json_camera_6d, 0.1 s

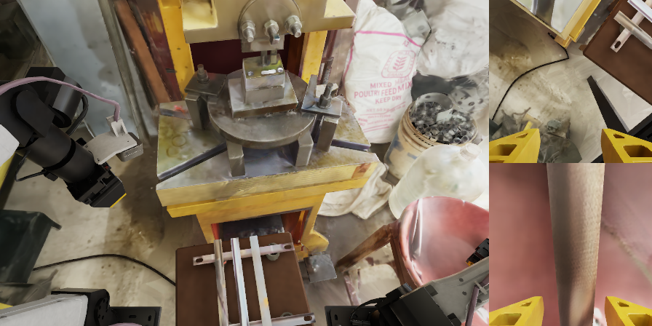R 659 302 773, 12 68 72, 54 56 -62, 39. L -252 46 529, 17 46 87, 70 57 -43, 39. Camera 1347, -2 -58 -81
{"right": {"position": [0.659, 0.302, 0.773], "rotation": [0.830, -0.469, 0.303, 0.544, 0.561, -0.624], "gripper": 0.039}, "left": {"position": [-0.252, 0.046, 0.529], "rotation": [0.694, -0.684, 0.224, 0.700, 0.569, -0.431], "gripper": 0.039}}

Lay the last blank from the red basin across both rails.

{"right": {"position": [0.658, 0.302, 0.773], "rotation": [0.830, -0.469, 0.303, 0.544, 0.561, -0.624], "gripper": 0.000}, "left": {"position": [-0.252, 0.046, 0.530], "rotation": [0.694, -0.684, 0.223, 0.700, 0.569, -0.431], "gripper": 0.040}}
